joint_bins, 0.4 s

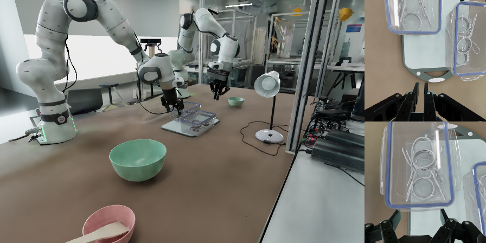R joints 28 24 24 -127 5 162 -45, 350 -28 68, -1 29 -96, 100 0 -1, 79. L joints -24 28 -9 -99 -2 116 58, 513 182 141, -21 0 -98, -98 0 21, 13. Camera 1078 -961 465, -55 76 -36, 81 58 -1

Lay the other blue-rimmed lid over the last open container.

157 131 104 151 100 85 159 190 128 128 128 128 128 128 128 40
